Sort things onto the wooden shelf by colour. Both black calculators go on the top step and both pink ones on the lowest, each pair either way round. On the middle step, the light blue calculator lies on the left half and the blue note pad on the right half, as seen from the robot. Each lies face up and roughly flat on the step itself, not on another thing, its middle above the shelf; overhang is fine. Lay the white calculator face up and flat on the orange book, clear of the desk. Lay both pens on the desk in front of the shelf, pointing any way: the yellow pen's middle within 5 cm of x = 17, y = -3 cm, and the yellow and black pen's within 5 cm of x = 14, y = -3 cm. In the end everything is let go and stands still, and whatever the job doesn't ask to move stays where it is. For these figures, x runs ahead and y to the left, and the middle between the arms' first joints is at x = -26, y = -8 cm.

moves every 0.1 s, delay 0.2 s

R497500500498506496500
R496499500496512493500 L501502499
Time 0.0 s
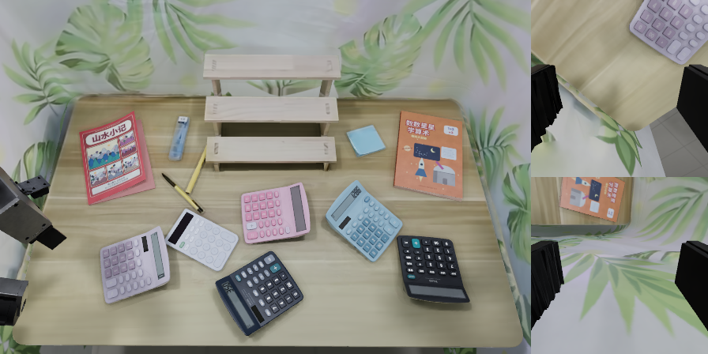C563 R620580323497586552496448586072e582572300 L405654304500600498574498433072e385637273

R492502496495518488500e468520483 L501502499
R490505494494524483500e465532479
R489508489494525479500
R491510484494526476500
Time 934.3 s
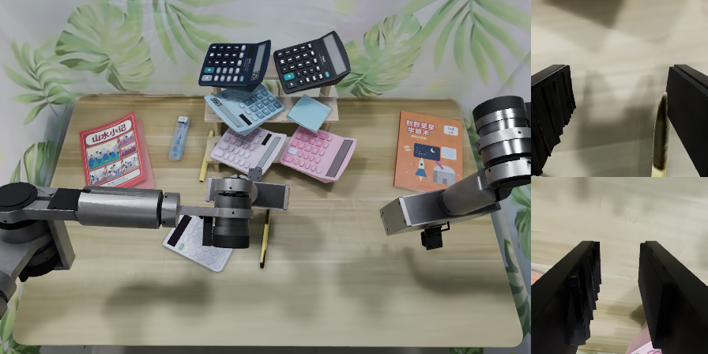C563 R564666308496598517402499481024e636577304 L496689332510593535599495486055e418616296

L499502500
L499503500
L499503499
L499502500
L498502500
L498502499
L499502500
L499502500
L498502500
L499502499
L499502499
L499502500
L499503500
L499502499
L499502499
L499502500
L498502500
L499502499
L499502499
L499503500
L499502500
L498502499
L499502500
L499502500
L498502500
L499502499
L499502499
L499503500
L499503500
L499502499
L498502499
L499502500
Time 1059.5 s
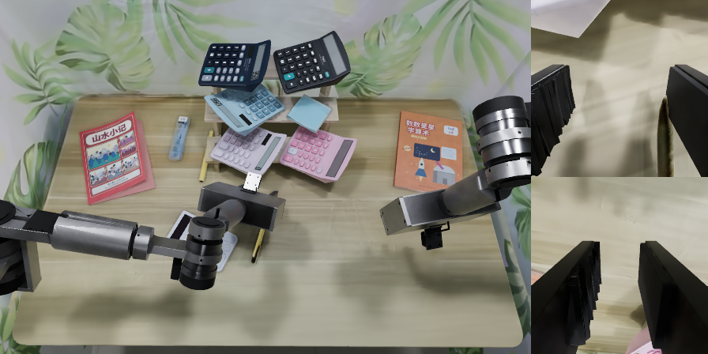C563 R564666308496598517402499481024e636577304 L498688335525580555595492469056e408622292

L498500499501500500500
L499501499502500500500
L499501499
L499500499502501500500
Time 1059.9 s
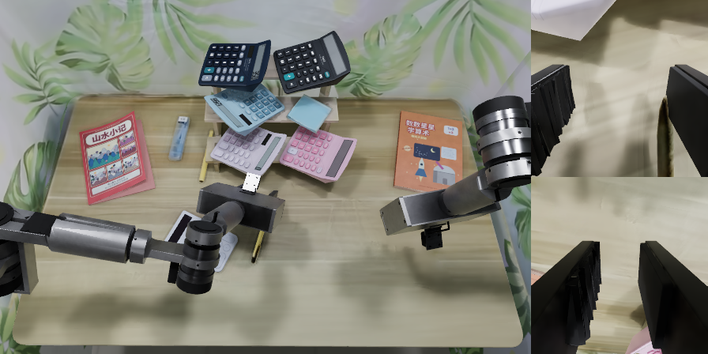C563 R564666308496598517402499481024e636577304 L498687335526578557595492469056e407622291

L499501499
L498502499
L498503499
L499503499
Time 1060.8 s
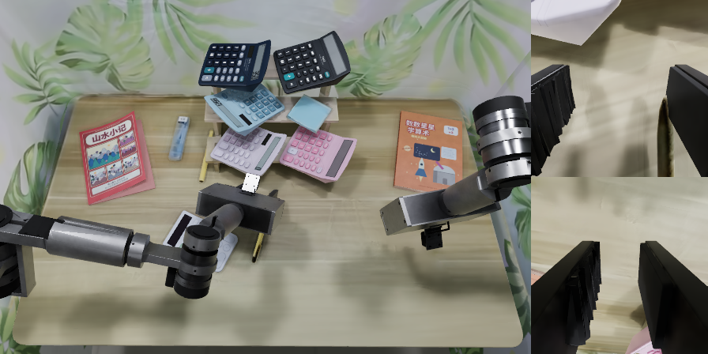C563 R564666308496598517402499481024e636577304 L498687335527576559595491469056e407623291

L498503499
L498503499
L499502499
L499503499
L499503499
L498502499
L498502499
L499503499
L499503499
L499502499
L499503499
L498503499
L498502499
L499503499
L499503499
L498502499
L498502500
L499503499
L499503499
L499502499
L498502499
L498503499
L499503499
L499502499
L499502499
L498503499
L498503499
L499503499
L499503499
L499502499
L498502499
L498503499
L499503499
L499502499
L498503499
L498503499
L499502499
L499502499
L499503499
L498503499
L498503499
L499503499
L499502499
L498502499
L498503499
L499503499
L499503499
L499503499
L499502499
L498502499
L498503499
L499503499
L499502499
L499502499
L498503499
L498503499
L499503499
L499502499
L499502499
L498503499
L498503499
L499503499
L499503499
L498502499
L498502499
L499503499
L499503499
L499503499
L498502499
L498502499
L499503499
L499503499
L498503499
L498502499
L499502499
L499503499
L498503499
L498503499
L499502499
L499502499
L498503499
L498503499
L499503499
L499503499
L498502499
L498502499
L499503499
L499503499
L499502499
L498503499
L498503499
L499502499
L499503499
L498503499
L498502499
L499503499
L499503499
L499502499
L498502499
L498503499
L499503499
L499502499
L499503499
L498503499
L498502499
L499503499
L499503499
L498502499
L498502499
L499503499
L499503499
L499503499
L498502499
L498502499
L499503499
L499503499
L498503499
L498503499
L499502499
L499502499
L498503499
L498503499
L499503499
L499503499
L498503499
L498502499
L499502499
L499503499
L498503498
L498503499
L499502499
L499502499
L499503499
L498503499
L498503499
L499503499
L499503499
L498502499
L498502499
L499503499
L499503499
L499503498
L498503499
L498502499
L498502499
L498503499
L499503499
L499503499
L499503499
L498502499
L498502499
L499503499
L499503499
L499503499
L498503499
L498502499
L498502499
L499503499
L499503499
L498503498
L498503499
L499502499
L499502499
L498503499
L498503499
L499503499
L499503499
L499503498
L498503499
L498503499
L499503499
L498502499
L498502499
L499503499
L499503499
L499503499
L498503499
L498502499
L498502499
L499503499
L499503499
L498503498
L498503499
L499503499
L499503499
L499502499
L498502499
L498503499
L499503498
L499502499
L498503499
L498503499
L499502499
L499503498
L498503499
L498503499
L499503499
L499503499
L498503498
L498502499
L499502499
L499503498
L499503499
L498503499
L498503499
L499503499
L499503499
L498502499
L498502499
L499503499
L499503499
L499503498
L498503499
L498503499
L499502499
L499502499
L498503498
L498503499
L499503499
L499503499
L498503499
L498502499
L499503499
L499503499
L499502498
L498503499
L498503499
L498503499
L499503499
L499502499
L498503499
L498503499
L499502499
L499503499
L498503499
L498502499
L499503498
L498503499
L499502499
L499503498
L498503499
L498503499
L499503499
L499502499
L498503499
L498503499
L499502499
L499503499
L498503498
L498503499
L499503499
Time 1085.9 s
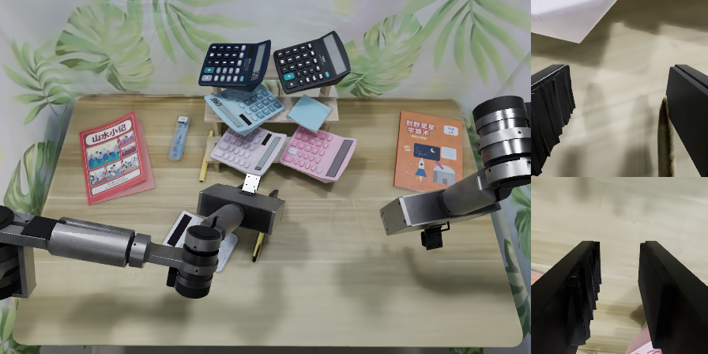C563 R564666308496598517402499481024e636577304 L498688335527576559595491469056e407623291

L499503499
L498502499
L498502499
L499503499
L499503498
L499503498
L498503499
L498503499
L499503499
L499503499
L498503499
L498502499
L498502499
L499503499
L499503499
L498503499
L498503499
L499502498
L499502498
L498503499
L498503499
L499503499
L499503499
L499503498
L498503499
L498503499
L498503499
L499502499
L499503499
L498503499
L498502499
L499503498
L499503498
L499503499
L498503499
L498503499
L499503499
L498502499
L498502499
L499503499
L499503499
L498503498
L498503499
L499503499
L499503499
L498503499
L498502499
L498502499
L498503498
L499503499
L499503499
L499503498
L499503499
L498503499
L498503499
L498502499
L499502498
L499503499
L498503499
L498503499
L499503499
L499503499
L499503498
L498503499
L498503499
L498503499
L498502499
L499502499
L499503499
L498503498
L498503499
L499503499
L499503499
L498503499
L498502499
L499502499
L499503498
L498503499
L498503499
L499503499
L499503499
L498503498
L498502499
L499502499
L499503499
L498503499
L498503499
L499503499
L499503499
L499503498
L498502499
L498502499
L499503498
L499503499
L498503499
L498503499
L499503499
L498503499
L498503498
L499503499
L499502499
L498502498
L498503499
L499503499
L499503499
L498503499
L498503499
L499503499
L499503499
L498503499
L498502499
L498502499
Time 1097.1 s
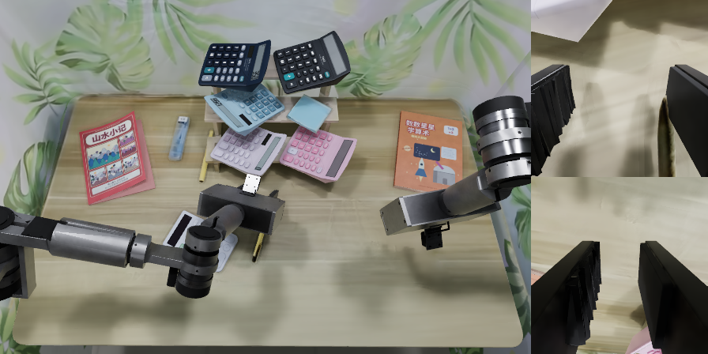C563 R564666308496598517402499481024e636577304 L498688336527576559595491469056e407624290

L499503498
L499503499
L499502499
L498503499
L498503499
L499503498
L498503499
L498503499
L499503499
L499502499
L498502498
L498503499
L499503499
L499503498
L498503499
L498503499
L499503499
L499503499
L498503499
L498503499
L498502499
L498502499
L499503498
L499503499
L499503499
L498503499
L498503499
L499503498
L498503499
L498503499
L499503498
L499502499
L498502499
L498503499
L499503499
L499503499
L499503499
L498503498
L498502499
L499502499
L498503499
L498503499
L499503498
L499503499
L498503499
L498503498
L499503499
L499503499
L498503499
L498502499
L498502499
L498503499
L499503499
L499503499
L498503499
L498503499
L499503499
L499503498
L498502498
L498503499
L499503499
L499503499
L498503499
L498503499
L499503499
L498502499
L498502498
L499503498
L499503499
L499503499
L498503499
L498503499
L499503499
L499503499
L498502499
L498502499
L499503498
L498503499
L498503499
L499503499
L499503499
L498503499
L498502499
L499502498
L499503499
L498503499
L498503499
L499503499
L499503499
L498502499
L498502499
L499503498
L498503498
L498503499
L499503499
L499503499
L498502499
L498501498501501501500
L499500498502501501500
L499500498502501501500
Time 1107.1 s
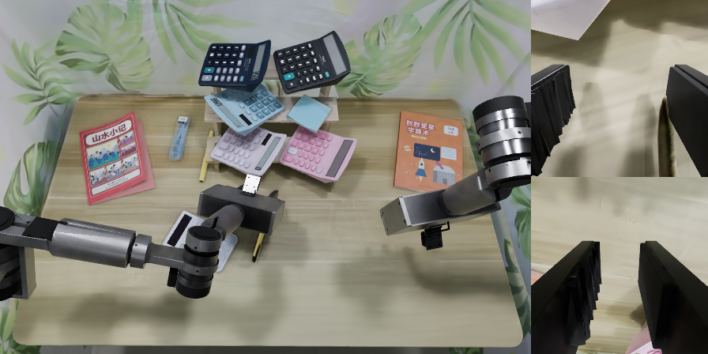C563 R564666308496598517402499481024e636577304 L498689336527576559595491469056e407624290

L498501498502501501500
L498501498502501501500
L498501499502501501500
L498501498502501501500
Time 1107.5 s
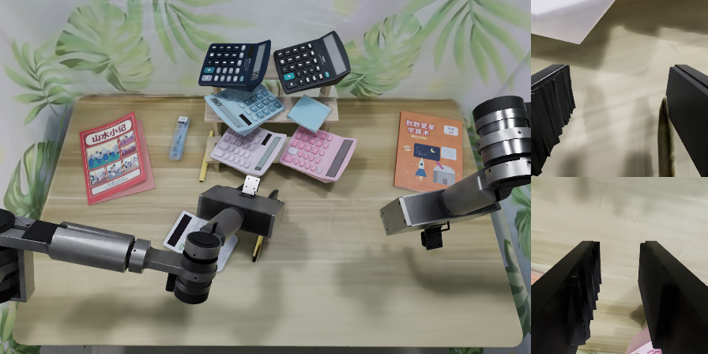C563 R564666308496598517402499481024e636577304 L498687335527574562595492469056e406625290

L498500498502501500500
L498501499
L498502499
L499502499
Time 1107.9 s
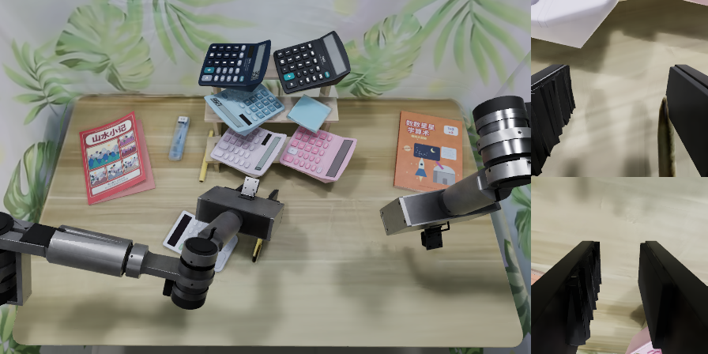C563 R564666308496598517402499481024e636577304 L498686335528572564594491468056e406625289

L499503499
L498503499
L498503499
L499503499
L498503499
L498502499
L499503499
L499503499
L499503499
L498503499
L498502499
L499503499
L499503499
L498502499
L498503499
L499503499
L499502499
L498503499
L498503499
L499503499
L499503499
L498503498
L498503499
L499503499
L498503499
L498503499
L499503499
L499503499
L498502499
L498502499
L499503499
L499503499
L498503499
L498503499
L499503499
L499502499
L498502498
L498503499
L499503499
L499503499
L498503499
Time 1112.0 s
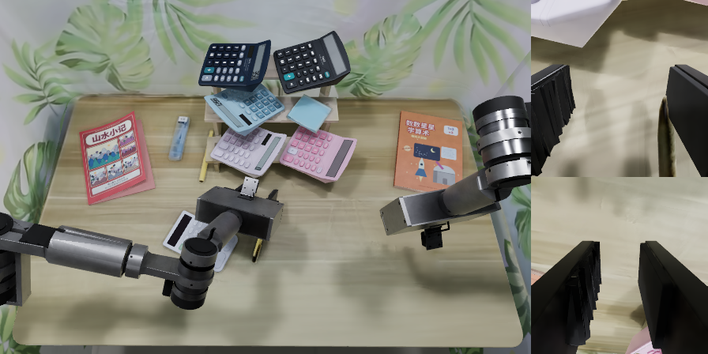C563 R564666308496598517402499481024e636577304 L498687335528571564594491468056e406625289

L498503499
L499503499
L499503499
L498503499
L498503499
L499503499
L499502499
L498502499
L498503498
L499503499
L499503499
L498503499
L498503499
L499503499
L499503499
L498503499
L498503499
L499503499
L499502499
L498502499
L498503499
L499503499
L499503499
L498503499
L498503499
L498503499
L499503498
L499503499
L498503499
L498503499
L499503499
L499502498
L498502499
L498503499
L499503499
L499503499
L498503499
L498503499
L499503499
L499503499
L498503499
L498503499
L499503499
L498502499
L498502499
L499503499
L499503498
L498503499
L498503499
L499503499
L499503499
L498503499
L498503499
L499503499
L499502499
L498502498
L498503499
L499503499
L499503498
L498503499
L498503499
L499503499
L499503499
L498503499
L498503499
L499503499
L499503499
L498503499
L498503499
L499503498
L499502499
L498502499
L498503499
L499503499
L498503499
L498503499
L499503499
L499503499
L498503499
L498503499
L499503498
L499503499
L498503499
L498503499
L499503499
L498503499
L498502498
L499502499
L499503499
L498503499
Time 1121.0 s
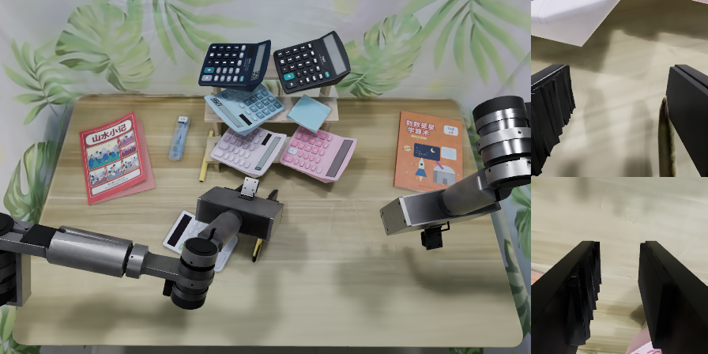C563 R564666308496598517402499481024e636577304 L498687335528571564595491469056e406626289

L498503499
L499503499
L499503499
L498503498
L498503499
L499503499
L499503499
L498503499
L498503499
L499503499
L499503499
L498503499
L498502499
L498503498
L498503498
L499503499
L499503499
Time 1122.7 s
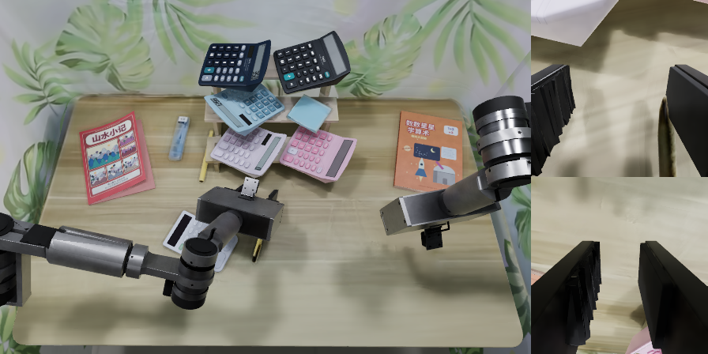C563 R564666308496598517402499481024e636577304 L498687335528571564594491469056e406626289

L499503499
L498503499
L498503499
L499503499
L498503498
L498503499
L499503499
L499503499
L498503499
L498503499
L499503499
L498502499
L498503498
L499503498
L499503499
L498503499
L498503499
L499503499
L499503499
L499503499
L498503499
L498502499
L498502499
L498503498
L499503498
L499503499
L498503499
L499503499
L499503499
L498503499
L498503499
L499503499
L499503499
L498503498
L498503499
L498503499
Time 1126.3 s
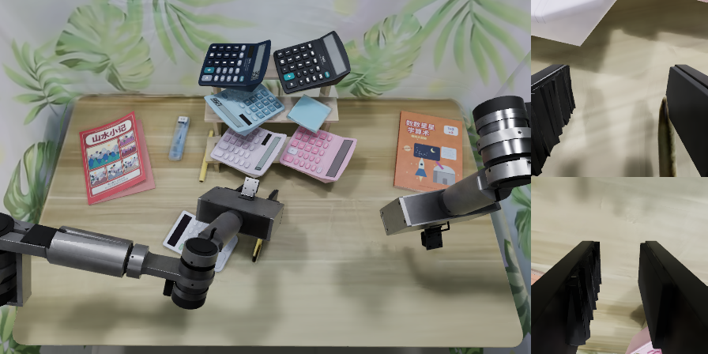C563 R564666308496598517402499481024e636577304 L498687335528571564594491468056e406626289

L498503499
L499503499
L499503499
L498503499
L498503499
L499503499
L498503499
L498503498
L498503498
L498503499
L499503499
L499503499
L498503499
L498503499
L499503499
L499503499
L498503499
L498502499
L499503498
L498503499
L498503499
L499503498
L499503499
L499503499
L498503499
L498503499
L499503499
L499503499
L498503498
L498502499
L499502499
L499503498
L498503499
L498503499
L499503499
L499503499
L498503499
L498503499
L498503498
L499503498
L499503499
L498503499
L498503499
L499503499
L499503499
L498503499
L498503499
L498503499
L498503499
L499503498
L498503499
L498503499
L499503498
L499503499
L498503499
L498503499
L499503499
L499503499
L498503499
L498503499
L498503498
L498503499
L499503499
L498503499
L498503499
L499503499
L499503499
L498502498
L498503498
L499503499
L499503499
L498503499
L498503499
L499503499
L498503499
L498503499
L499503499
L499503498
L498502498
L498503499
L499503499
L498503499
L498503499
L499503499
L499503499
L498503499
L498503499
L498503499
L499503499
L499503498
L498503498
L498502499
L499503499
L499503499
L498503499
L498503499
L499503499
L499503499
L498503499
L498503499
L498503498
L499503498
L499503499
L498503499
L498503499
L499503499
L498503499
L498503499
L499502499
L498503498
L498503499
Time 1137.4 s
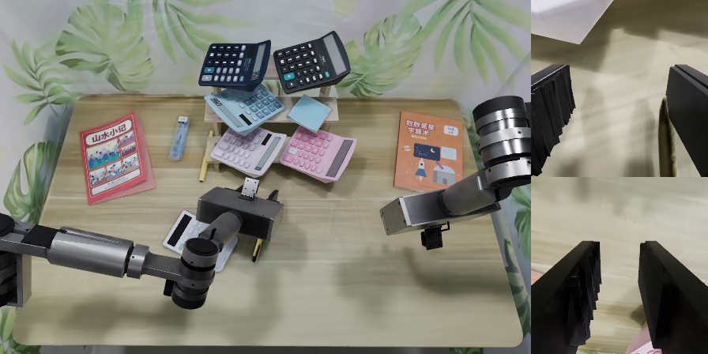C563 R564666308496598517402499481024e636577304 L498688335528571564594491468056e406626289

L499503499
L499503498
L498503499
L498503499
L499503499
L499503499
L498503498
L498503499
L499503499
L499503499
L498503499
L498503499
L499503499
L498503498
L498503498
L499503499
L498503499
L498503499
L499503499
L499503498
L499503499
L498503499
L498503499
L499503499
L498503499
L498503498
L499503498
L499503499
L498503499
L498503499
L498503499
L498503499
L499503498
L499503499
L498503499
L498503499
L499503499
L499503498
L498503499
L498503499
L498503499
L499503499
L499503498
L498503498
L498502499
L499503499
L499503499
L498503499
L498503499
L499503499
L499503499
L498503499
L498503499
L498503499
L498503498
L499503499
L499503499
L498503498
L498503499
L498503499
L499503499
L499503499
L498502499
L498503499
L499503498
L499503498
L498503499
L498503499
L498503499
L499503499
L499503499
L498503499
L498503499
L498503499
L498503499
L498503499
L499503499
L499503499
L498503498
L498503498
L498503499
L499503499
L499503499
L498503499
L498503499
L498503499
L498503498
L499503499
L499503499
L498503499
L498503499
L498503498
L498503499
L499503499
L499503498
L498503499
L498503499
L499503499
L499503499
L498503498
L498503499
L499503499
L498503499
L498503499
L499503499
L498503499
L498503498
L499503499
L499503499
L498503498
L498503499
L498503499
L498503499
L499503499
L498503499
L498503498
L499503498
L499503499
L498503499
L498503499
L499503499
L498503499
L498503499
L498503498
L498503498
L499503499
L499503499
L499503499
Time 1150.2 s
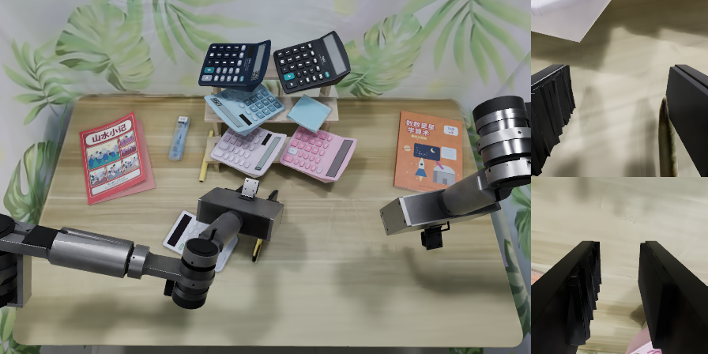C563 R564666308496598517402499481024e636577304 L498689336528571564595491469056e406626289

L498503499
L498503499
L498503499
L498503499
L499503499
L499503498
L498503498
L498503499
L498503499
L499503499
L499503499
L498503498
L498503499
L499503499
L498503499
L498503499
L499503498
L498503499
L498503499
L499503499
L499503499
L498503498
L498503499
L498503499
L498503498
L499503499
L499503499
L498503499
L498503499
L498503499
L498503499
L499503498
L499503498
L498503499
L498503499
L499503499
L499503499
L498503498
L498503499
L498503499
L498503499
L499503499
L499503498
L498503498
L498503499
L499502499502501502500
L498501498503501501500
L498501498
L498501498501501501500
L498500498502501501500
L498501498502501501500
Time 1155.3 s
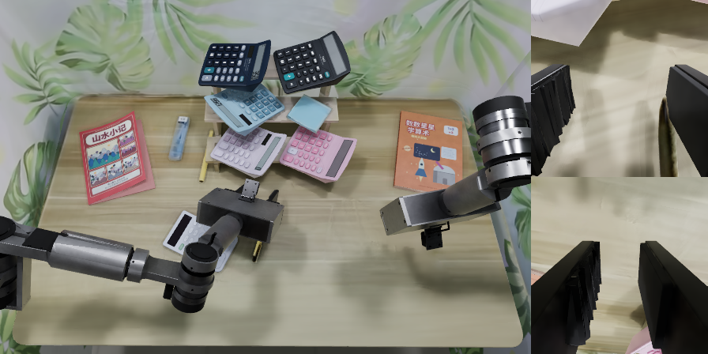C563 R564666308496598517402499481024e636577304 L499688336529569566594491468056e406627288

L498502498502501501500
L498501498502501501500
L498501498502501501500
L498501498502501501500
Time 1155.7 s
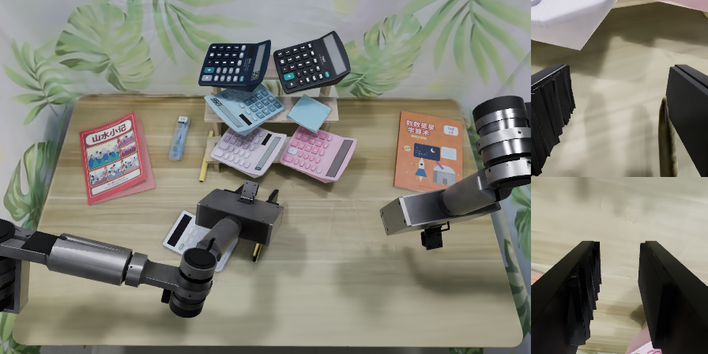C563 R564666308496598517402499481024e636577304 L498686335530567569594491468056e405628287

L498502499
L498503499
L498503499
L498503499
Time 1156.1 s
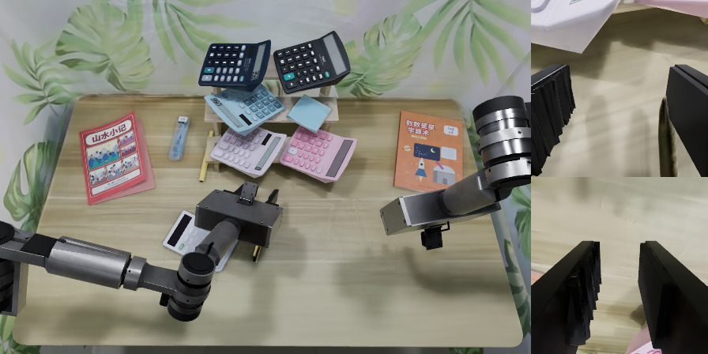C563 R564666308496598517402499481024e636577304 L498686335530565570594491468056e405628287

L498503499
L498503499
L498503499
L498503499
L498503499
L499503499
L499504499
L498503499
L498503499
L498503499
L498503499
L498503499
L499503498
L499503499
L498503499
L498504499
L498503499
L499503499
L499503499
L498503499
L498503498
L498503498
L499503499
L499503499
L498503499
L498504499
L499504499
L499503499
L498503499
L498503499
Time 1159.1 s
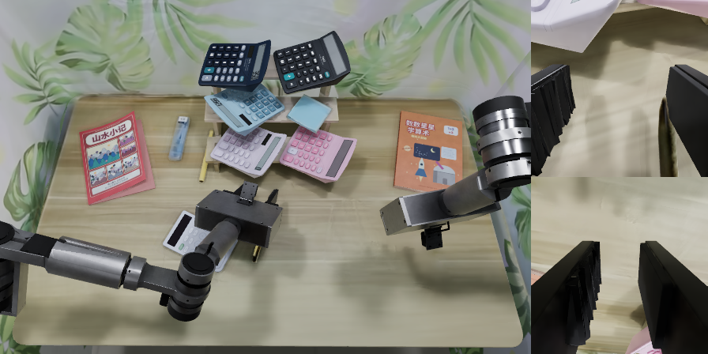C563 R564666308496598517402499481024e636577304 L498686335530565570594491468056e405628287

L498503498
L498503499
L498503499
L498503499
L499503499
L499503498
L498503499
L498503499
L499503499
L499503499
L498504499
L498504499
L498503499
L498503499
L498503499
L498503499
L499503498
L499503498
L498503499
L498503499
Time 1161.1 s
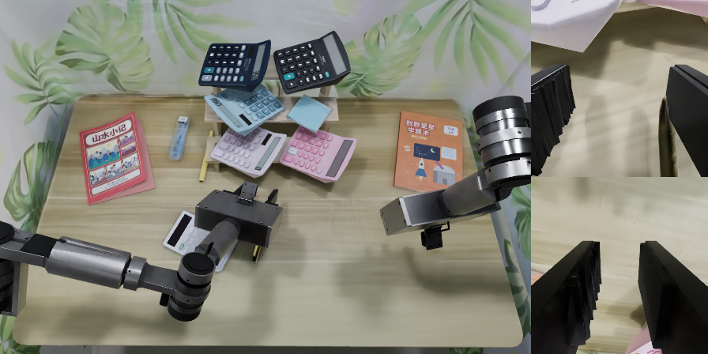C563 R564666308496598517402499481024e636577304 L498686335530565570594491468056e405628287

L499503499
L499504499
L498504499
L498503499
L498503499
L498503499
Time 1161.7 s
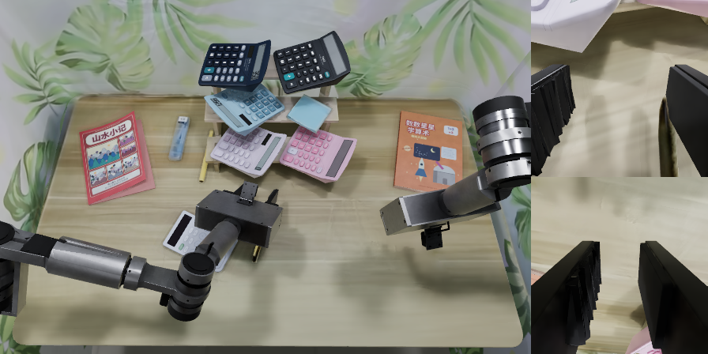C563 R564666308496598517402499481024e636577304 L498686335530565570594491468056e405628287

L499503498
L498503499
L498503499
L499503499
L499503499
L498503499
L498503499
L498504499
L498504499
L499503498
L499503499
L498503499
L498503499
L498503499
L498503499
L498504499
L499503499
L499503499
L498503498
L498503499
L498503499
L498503498
L499504499
L499503499
L498503498
L498503499
L499503499
L498504499
L498503499
L499503499
L498503499
L498503499
L499503499
L499503499
L498503499
L498503499
L498504499
L498503498
L498503499
L499503499
L499503498
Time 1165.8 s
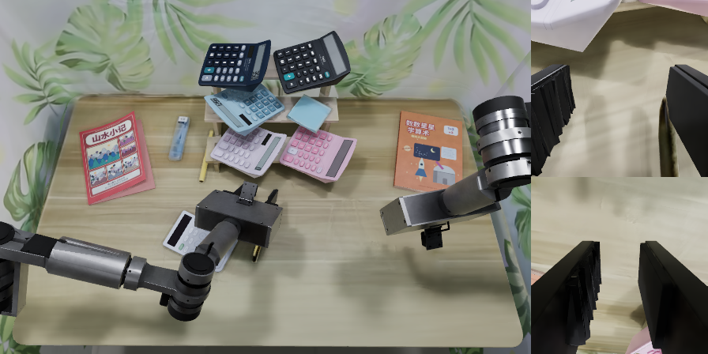C563 R564666308496598517402499481024e636577304 L498686335530565570594491468056e405628287

L498504499
L498503499
L499503499
L498503499
L498503499
L499504499
L498503499
L498503499
L499503499
L498503498
L498503498
L498503499
L498504499
L499504499
L499503499
L498503498
L498503498
L498503499
L498504499
L499504499
L498503499
L498503499
L499503499
L498503498
L498503499
L499504499
L498504499
L498503499
L498503498
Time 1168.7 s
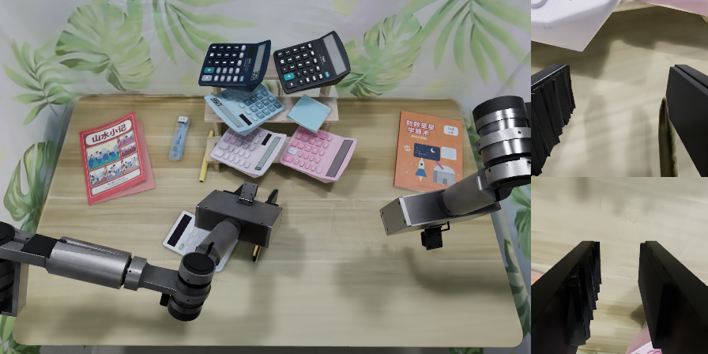C563 R564666308496598517402499481024e636577304 L498686335530565570594491468056e405628287

L498503498
L499503499
L499503499
L498503499
L498503499
L499503499
L498504499
L498503499
L498503499
L499503499
L499503498
L498504498
L498504499
L499503499
L499503499
L498503499
L498503499
L498503499
L498503498
L498503499
L499503499
L498504499
L498504499
L499503499
L499503498
L498503499
L498503499
L498503498
L498504499
L499503499
L499503499
L498504499
L498503499
L498503499
L498503499
L498503498
L498503498
L499503499
L499504499
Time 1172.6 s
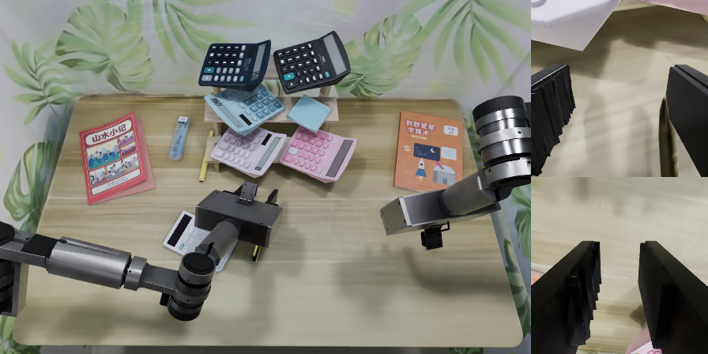C563 R564666308496598517402499481024e636577304 L498686335530565570594491468056e405628287

L498504499
L498503499
L498503498
L498503499
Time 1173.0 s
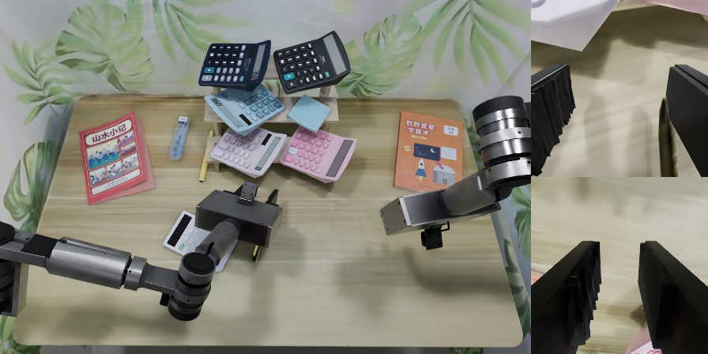C563 R564666308496598517402499481024e636577304 L498686335530565570594491468056e405628287

L499503499
L499504498
L498503499
L498503499
L499504499
L498503499
L498503499
L498503499
L498503498
L499504498
L499503499
L498503499
L498503499
L499503499
L499504499
L498503499
L498503499
L498503499
L498503498
L498503498
L499503499
L499504499
L498503499
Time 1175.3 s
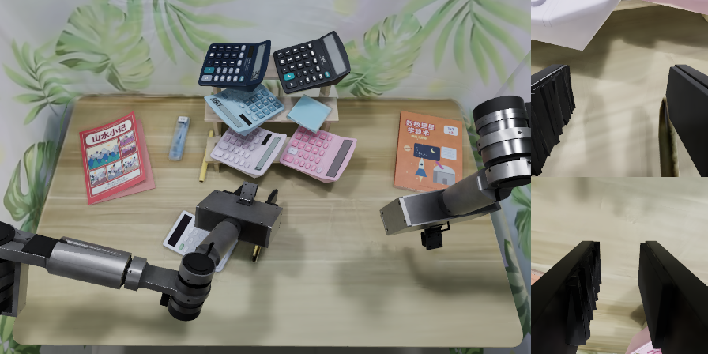C563 R564666308496598517402499481024e636577304 L498687335530565570594491468056e405628287

L498503499
L499503499
L498503499
L498503498
L499503498
L499504499
L498504499
L498503499
L498503499
L498503499
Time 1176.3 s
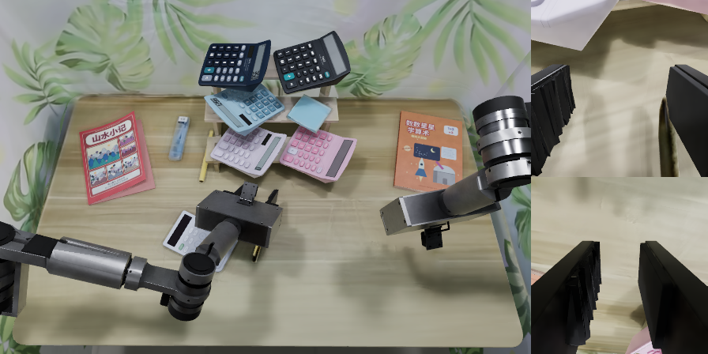C563 R564666308496598517402499481024e636577304 L498687335530565570594491468056e405628287

L499503499
L499503498
L498503498
L498504499
L499504499
L498503499
L498503499
L499503499
L498503498
L498503498
L498503499
L498504499
L499504499
L499503499
L498503499
L498503498
L498503499
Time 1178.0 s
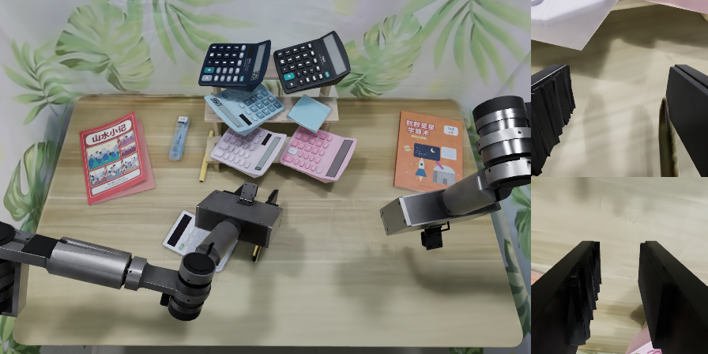C563 R564666308496598517402499481024e636577304 L498687335530565570594491468056e405628287

L499503499
L499503498
L498503499
L498504499
L499504499
L498503499
L498503499
L498503499
L498503498
L499503498
L499503499
L498503499
L498503499
L498504499
L498504499
L499503499
L499503498
L498503498
L498503499
L498503499
L498503499
L499503499
L499504499
L498504499
L498503499
L499503498
